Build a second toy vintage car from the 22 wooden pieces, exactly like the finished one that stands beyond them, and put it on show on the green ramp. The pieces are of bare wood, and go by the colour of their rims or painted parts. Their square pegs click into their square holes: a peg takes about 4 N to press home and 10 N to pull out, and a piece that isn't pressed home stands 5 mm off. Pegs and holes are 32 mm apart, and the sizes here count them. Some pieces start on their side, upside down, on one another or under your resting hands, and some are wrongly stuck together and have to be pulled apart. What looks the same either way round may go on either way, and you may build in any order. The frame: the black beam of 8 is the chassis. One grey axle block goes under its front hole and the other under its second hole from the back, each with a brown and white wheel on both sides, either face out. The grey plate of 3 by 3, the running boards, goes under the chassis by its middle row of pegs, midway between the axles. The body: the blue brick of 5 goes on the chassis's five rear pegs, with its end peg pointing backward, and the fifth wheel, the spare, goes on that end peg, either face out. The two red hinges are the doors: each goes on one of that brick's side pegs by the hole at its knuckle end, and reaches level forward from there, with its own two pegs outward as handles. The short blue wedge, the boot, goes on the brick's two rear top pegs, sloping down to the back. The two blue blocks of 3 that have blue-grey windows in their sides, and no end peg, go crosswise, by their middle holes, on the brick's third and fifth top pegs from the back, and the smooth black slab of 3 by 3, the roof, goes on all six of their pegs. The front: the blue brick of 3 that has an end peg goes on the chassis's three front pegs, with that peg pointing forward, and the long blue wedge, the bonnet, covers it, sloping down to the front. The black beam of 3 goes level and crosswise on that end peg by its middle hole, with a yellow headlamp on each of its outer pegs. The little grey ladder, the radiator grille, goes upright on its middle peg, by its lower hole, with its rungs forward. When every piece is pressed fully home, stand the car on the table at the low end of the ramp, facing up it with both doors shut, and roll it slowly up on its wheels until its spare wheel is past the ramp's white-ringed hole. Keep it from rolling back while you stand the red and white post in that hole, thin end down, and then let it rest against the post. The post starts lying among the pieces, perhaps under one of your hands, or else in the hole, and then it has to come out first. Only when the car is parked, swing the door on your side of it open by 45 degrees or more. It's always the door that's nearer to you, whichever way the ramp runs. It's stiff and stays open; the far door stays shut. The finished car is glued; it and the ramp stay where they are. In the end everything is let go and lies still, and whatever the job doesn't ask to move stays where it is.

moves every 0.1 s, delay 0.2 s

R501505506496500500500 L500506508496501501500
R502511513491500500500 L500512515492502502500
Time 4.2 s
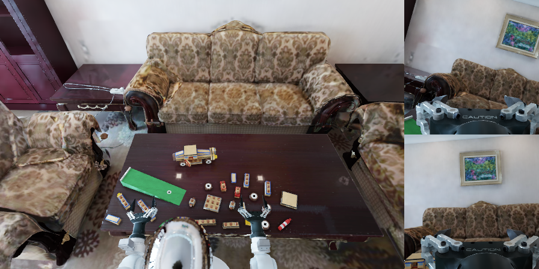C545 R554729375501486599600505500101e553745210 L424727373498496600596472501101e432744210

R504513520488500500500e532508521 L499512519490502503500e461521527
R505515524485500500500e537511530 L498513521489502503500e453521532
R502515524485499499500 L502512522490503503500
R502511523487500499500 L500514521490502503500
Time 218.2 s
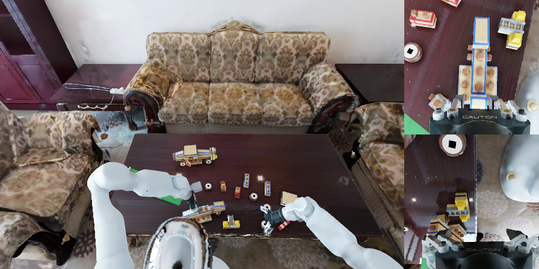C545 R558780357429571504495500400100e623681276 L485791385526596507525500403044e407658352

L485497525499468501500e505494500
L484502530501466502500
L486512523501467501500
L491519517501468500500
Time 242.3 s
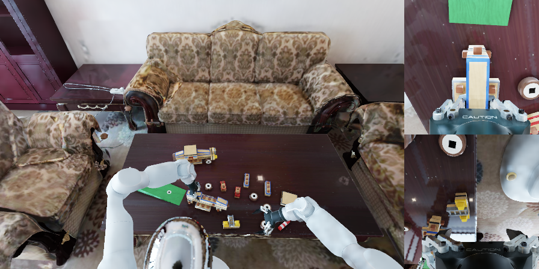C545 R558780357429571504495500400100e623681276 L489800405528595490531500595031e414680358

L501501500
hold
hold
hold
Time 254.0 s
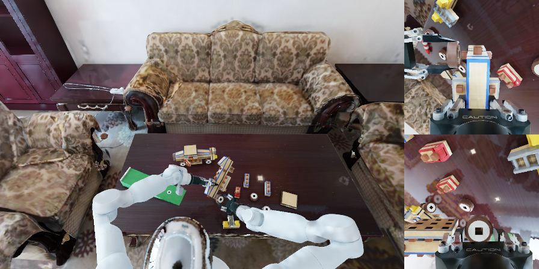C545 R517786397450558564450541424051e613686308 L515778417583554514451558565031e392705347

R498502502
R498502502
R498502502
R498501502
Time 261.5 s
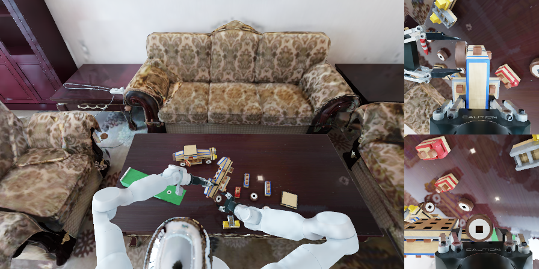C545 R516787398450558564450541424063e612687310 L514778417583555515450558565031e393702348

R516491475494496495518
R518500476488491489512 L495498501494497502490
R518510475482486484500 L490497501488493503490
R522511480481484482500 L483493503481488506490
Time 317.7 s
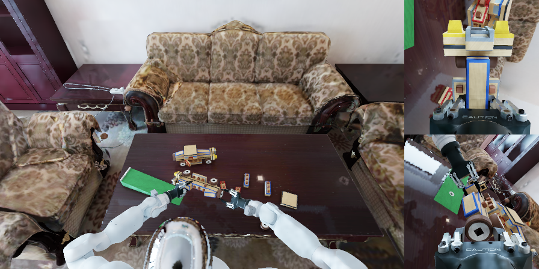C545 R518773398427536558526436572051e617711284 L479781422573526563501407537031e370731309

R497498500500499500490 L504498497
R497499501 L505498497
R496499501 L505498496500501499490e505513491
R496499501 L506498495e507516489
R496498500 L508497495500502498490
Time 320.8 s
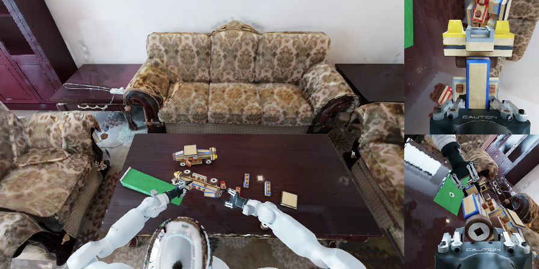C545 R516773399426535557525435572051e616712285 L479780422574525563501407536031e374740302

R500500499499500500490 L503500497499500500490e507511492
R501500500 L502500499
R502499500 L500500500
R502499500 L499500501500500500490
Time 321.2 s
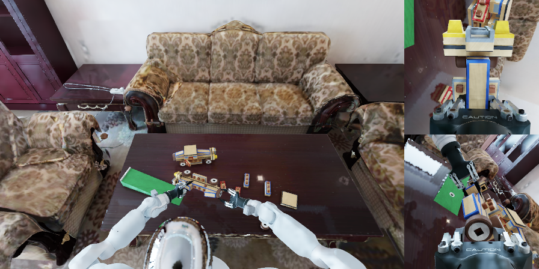C545 R516773399426536557525436572051e616712285 L479781422574526563501407537031e375742301

R503500500 L498500502
R502500500 L498500502e504506495
R502500500 L498500502e504506495
R502500500 L498500501
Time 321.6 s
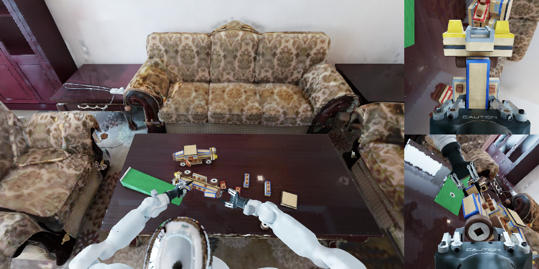C545 R516773399426536557525436573051e616712285 L479781422574526562501407537031e376742300

L498500501
L498500501
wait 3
R501500500 L499500500
R500499500500499500490 L500499500
R500499501500499500514
R500500501500500499513
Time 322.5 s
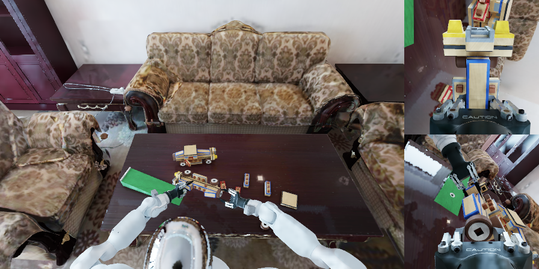C545 R517773399426535557525436573051e616712285 L479781421574526562501407537031e377744300

R499500500500500500510
R498498500 L502500498
R497498500 L503500498
R498499500 L503500498
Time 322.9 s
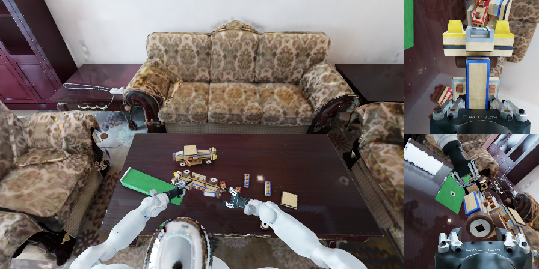C545 R517773399426536557524436573062e616712285 L478780422573526563501407537031e376744299

L503500498
R507496494 L502500498
R515492488 L502500498
R525494483499499496507 Le506507496
R527497481499498493507 Le507508495
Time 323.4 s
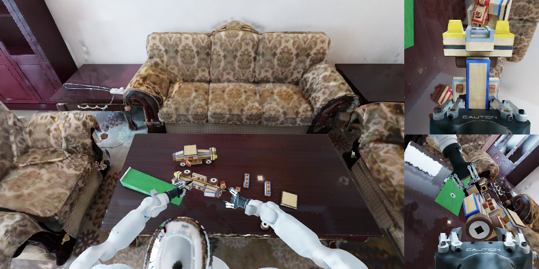C545 R519772397425536556524436573062e617710283 L479780422573526563501407537031e377744299

R537508480496494483505 L500489501506503504490
R545519479493491474500 L498478502511506509490
R552519483494490470500 L499466501517510515490
R552520481493489470500 L501460500522513520490
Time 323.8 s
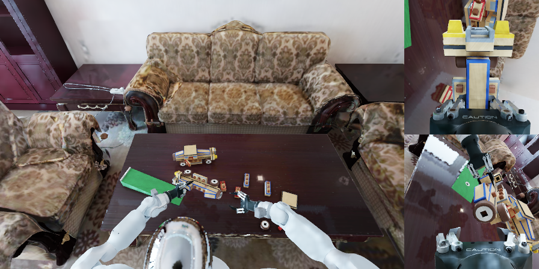C545 R533774389430552549507437577069e621700278 L479778421574526561507406532031e377744299

R553520481492488471500 L502466498525514521490
R553520481491487471500 L502476497526514520490
R551520482490487473500 L502492494525514520490
R547520482489487475500e495515515 L502498495525513520490
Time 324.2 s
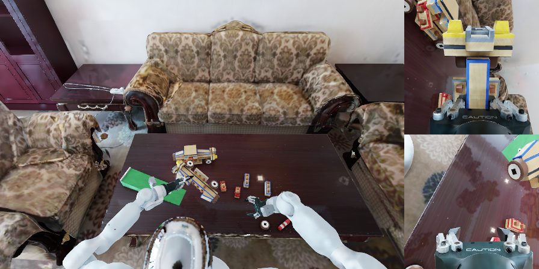C545 R556784380455584530467453582069e622695278 L480764421578528556537407496031e371736304

R547521482488487476500e494518517 L502501495525513519490
R544521483488487478500 L502500495526514519490
R533519488491490483500 L501500498523512516490
R522518491494493489500 L499500501519509513490
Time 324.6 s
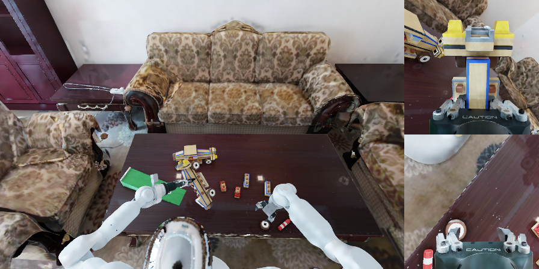C545 R576793371486599508438485577069e620700284 L482763417581531549555431453031e369731307

R511518494497496495500 L499500502517508511490
R505519497 L499499502517508510490
R501512498 L499499501522511512490
R500505498e500494504 L500500500526513515490
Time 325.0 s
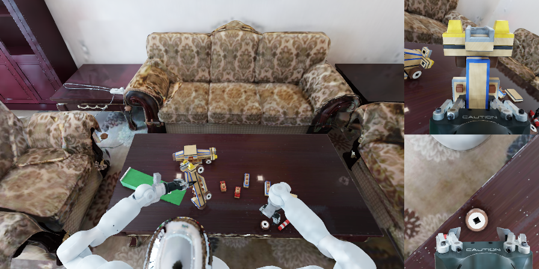C545 R585800369500600501430499572069e618703288 L483763415583534544555459427031e367726310

Re501492505 L500500501524512514490
R502500500 L501498501521511511490
L500498502519509509490
L499498503517507508490
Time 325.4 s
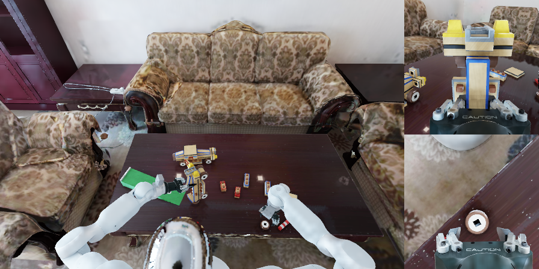C545 R584802368500600500430500571069e618702289 L484764412585536538542497409031e366722312

L501498502522511509490
L502497501527515511490
L502497501529515512490
Re501492504 L504496500529515511490e503502504
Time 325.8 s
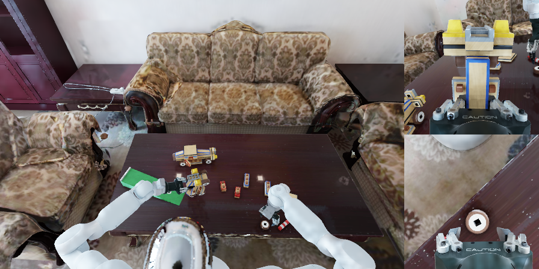C545 R584802368500600500430500572069e618702289 L484764410586538533523530407031e366720314

Re501492504 L504496500529516510490e504504503
L504495502530517509490
L503495504528515508490
L504497504525514506490
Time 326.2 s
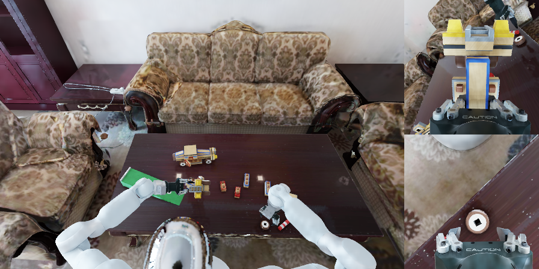C545 R584802368500600500430500572069e618700290 L485765407587542527490567427031e367719316

L504498503520512504490
L503497504517509503490
L503497504520511503490
Re501493503 L505498502524514504490
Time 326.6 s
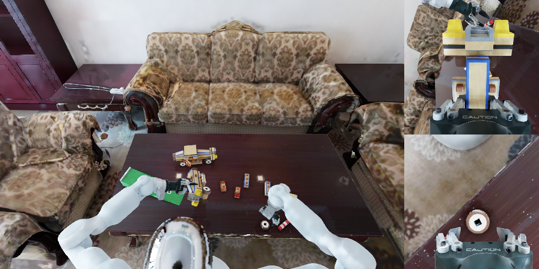C545 R585802368500600500430500572069e619700290 L486767406587544522468584457031e368719318

Re501493503 L505497503522513503490
L504495504519512501490
L504496503517511501490
L504497503516509501490
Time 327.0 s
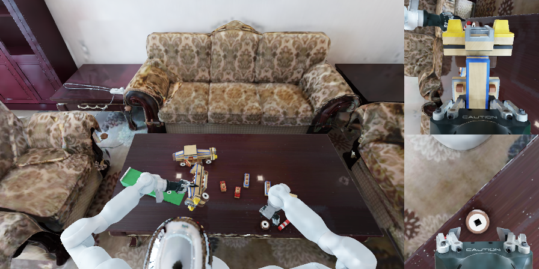C545 R585802368500600500430500572069e619699291 L486769406587545517455589492031e370719320

L505497502519512501490
L505498500522515502490e502488511
L504500499526518502490
L505501499528520502490
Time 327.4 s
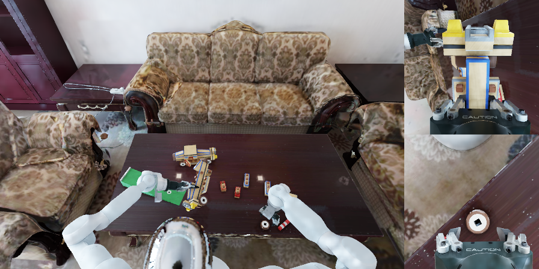C545 R585802368500600500430500572069e619699291 L487770405588546513452584525031e371717323

L506501498526518502490
Re500494503 L506499499525517501490e504485513
Re500493504 L505498498519514500490e504486512
L504500498513510500490
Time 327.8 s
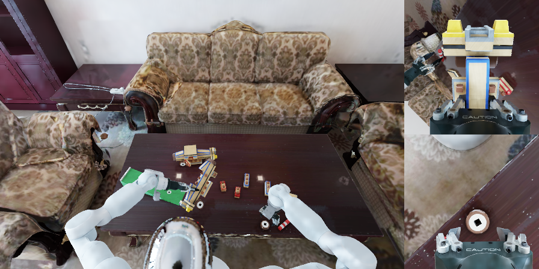C545 R584802368500600500430500572069e619698291 L487772405588548508460562567031e372714327

L504499498506505499490
L504496499501502498490
L504494500
L504495499
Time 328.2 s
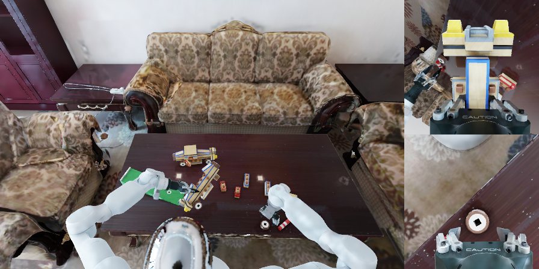C545 R585802368500600500430500572069e619697291 L487773404587548505467550580031e373711329

L505495499
L505494499
L503496500
L501498500
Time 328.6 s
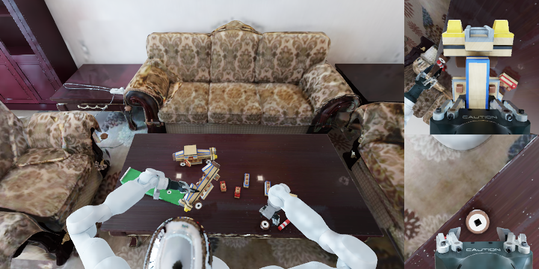C545 R585802368500600500430500572069e619697291 L488773404588548505468551580031e373711329

hold
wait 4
R500509499499501500500
R500517498
R500515497
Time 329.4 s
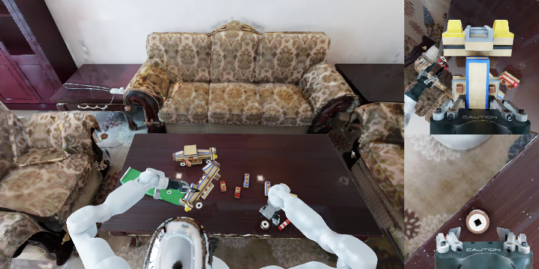C545 R585803368500600500430500572069e619697292 L488772404588547505469551580031e373711329

R500513497
R499512499
R499513498
R500510499
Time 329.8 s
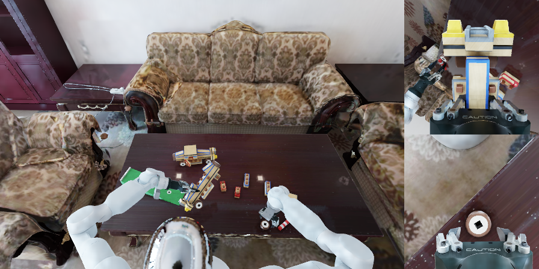C545 R585808368500600500431500572069e618698293 L488772404588547505469551580031e373711329

R500509499
R500508499
R500509499
R500509499
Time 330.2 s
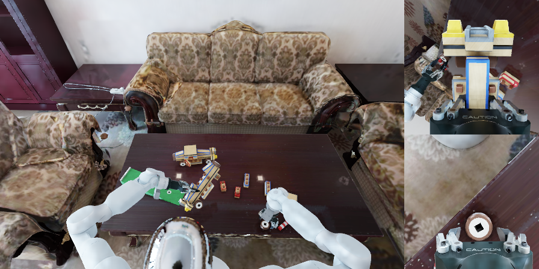C545 R585812368500600500431500572069e618700294 L488772404588547505469551580031e373711329

R499506499
R499503499500500500460
R499501500500500500460
R500501499499500500460
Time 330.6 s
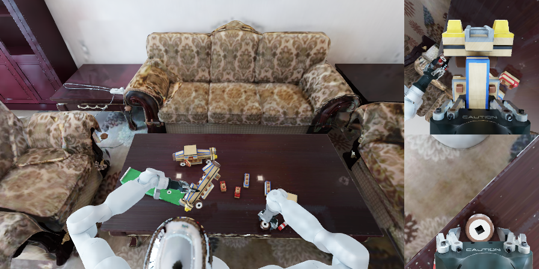C545 R585814368500600500431500572064e617701294 L488772404588547505469551580031e373711329

R500501499499500500460
R500501499500500499460
R500501499500500499460
hold
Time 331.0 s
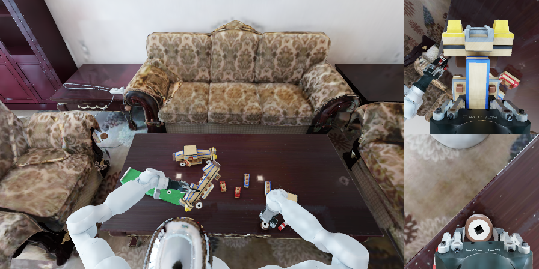C545 R585814368500600499431500573051e617701294 L488772404588547505469551580031e373711329

hold
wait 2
R495490501501500501490
R492480504503501502490
R478468516511503504490
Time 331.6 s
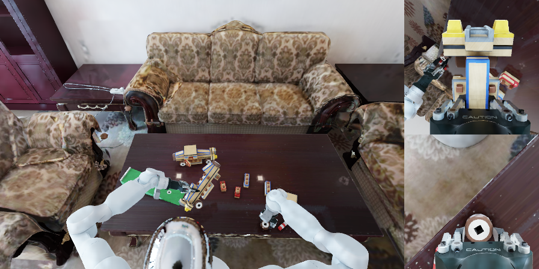C545 R584814367500600499431501573051e617700294 L488772404588547505469551580031e373711329

R465461526516504506490
R455458527518503508490
R454457528519503508490
R455457526519503508490
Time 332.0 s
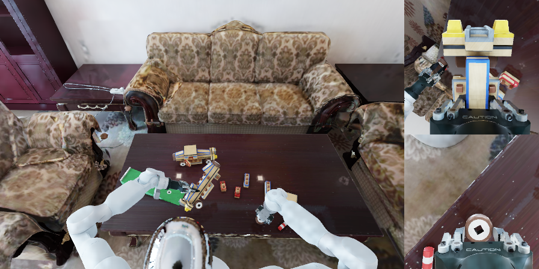C545 R574802374494599515436485575051e619697289 L488772404588547505469551580031e373711329

R454457526519503509490
R455457526518503509490
R456457525518503509490
R455457526518503510490e499509499
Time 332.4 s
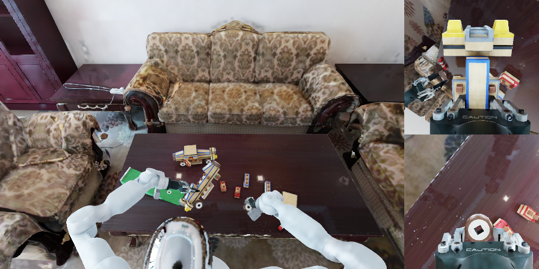C545 R556786385484590541444458571051e621695286 L488772404588547505469551580031e373711329

R455458525518503510490e497514503
R454458525518503510490
R455458524518502510490
R459461522516502509490
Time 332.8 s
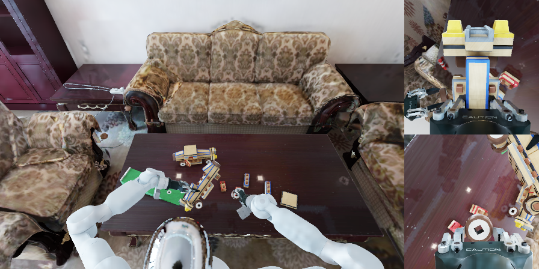C545 R538769396476573564455433559051e620698287 L488772404588547505469551580031e373711329

R463465519514502508490
R472478518510501506490
R482490517506500504490e490520512
R492500517503501501490e491519509
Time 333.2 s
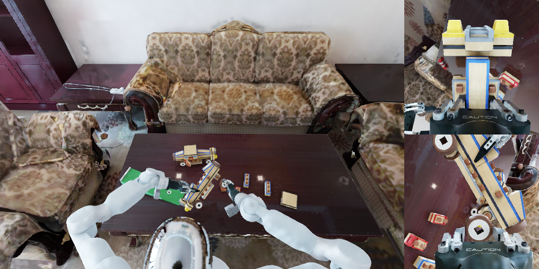C545 R522754405470554578466417545051e617705292 L488772404588547505469551580031e373711329

R495505516
R499503510
R502499505
R501497502
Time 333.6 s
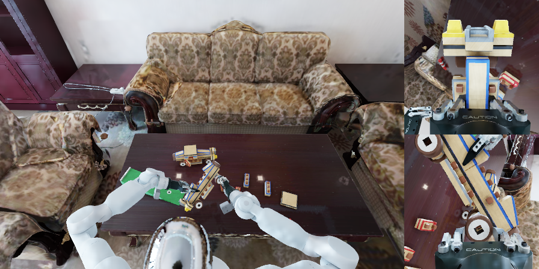C545 R518755411469551580468415542051e613711297 L488772404588547505469551580031e373711329

R501497502
R501497502
R501497502
R501498501
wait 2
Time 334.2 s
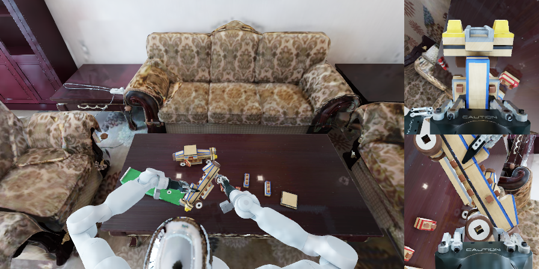C545 R518755411470551581468415542051e613711297 L488772404588547505469551580031e373711329

R499501503
R498502505
R498504504
R498505503499499500490
R499503501
R500501501e498505499
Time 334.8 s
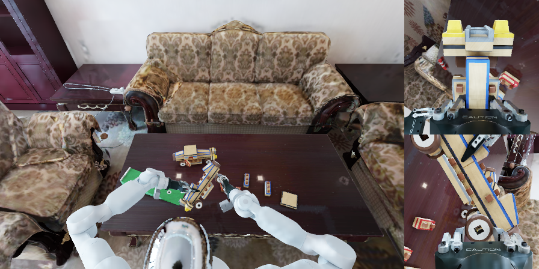C545 R518755413470551581468415541051e612712298 L488772404588547505469551580031e373711329

Re498505499
R499502499
hold
hold
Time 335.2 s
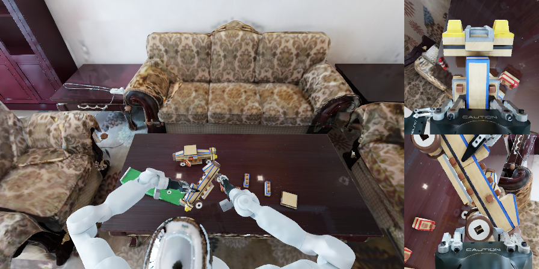C545 R518756413469551580467415542051e612713298 L488772404588547505469551580031e373711329

hold
hold
R498501499499501501490
hold
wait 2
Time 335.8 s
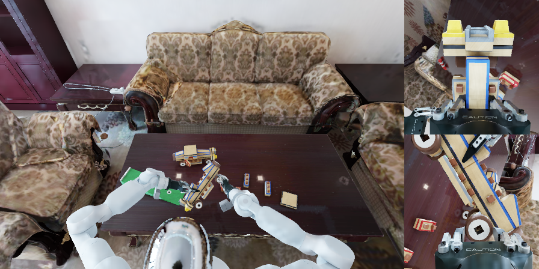C545 R517756413470552580468415543051e612713298 L488772404588547505469551580031e373711329

hold
R500501500500499499490
R499501500
R499501501
R499501502
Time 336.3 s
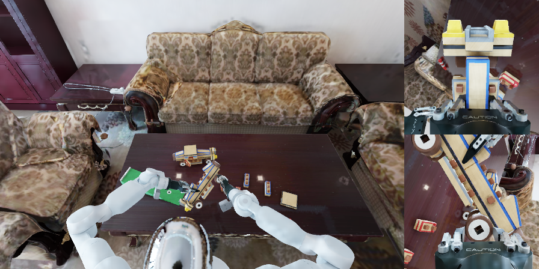C545 R517757413469552580468415543051e612713298 L488772404588547505469551580031e373711329

R500502503
R500502503
R499502503
R498502503e496509499
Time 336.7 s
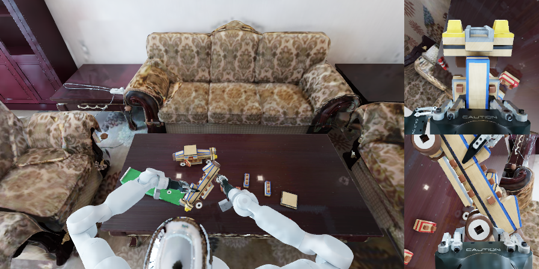C545 R517757413469552580468415543051e611714299 L488772404588547505469551580031e373711329

R499502502e497508498
hold
hold
hold
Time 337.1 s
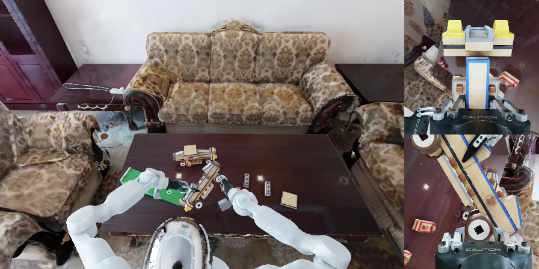C545 R516757414470552580468415543051e610716299 L488772404588547505469551580031e373711329

R499501501 L502498498
R499502501 L503497497500501499490
R499502501 L503497497
R498502502 L504496497
R498502502 L504496496500502499490
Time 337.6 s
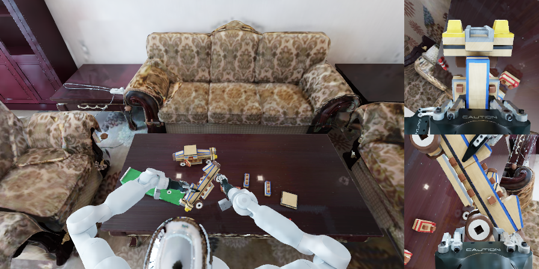C545 R516758415470552580467416543051e610716299 L489772404588547505469551580031e373711329

R499502502 L505495495
R499502502 L506495496
R499502502e497508499 L506495496500502498490
R499502502e497508498 L506495496e501494504
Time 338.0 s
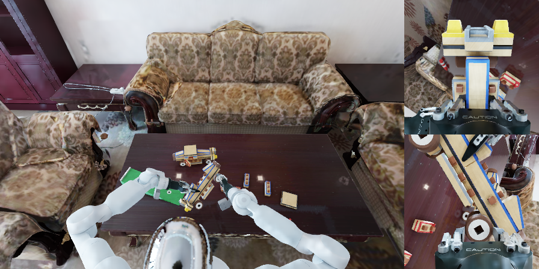C545 R516758415469552580467416543051e610717299 L488772404588547504469551580031e373711329

R499502501 L506495495e501494503
R500502500 L507495494
R500502500 L507495494
R500502500 L507495494
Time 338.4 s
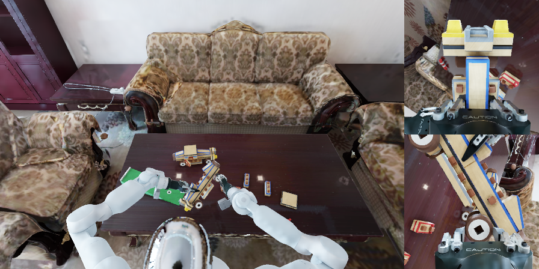C545 R516758416469552580467415542051e609719299 L488772404589546504470551581031e373710330

R500502500 L507495494
R500502500 L507495495
R500502500 L507495495
R500502500 L508494494
R500502501 L508494493
R500503501 L509494493
R500503501 L509493492499502498490
R500502500 L508493492499502498490
R500502500 L508493493500502498490
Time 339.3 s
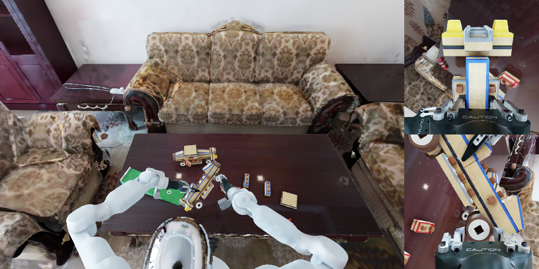C545 R516758416469552580467415542051e609719299 L488772404588546504469551580031e373710330

R499502500 L508493493500503498490
R499502500 L508493493500503498490
R500502500 L508493493500502498490
R500502500 L509493493500502498490
R500502500 L509493493500502498490
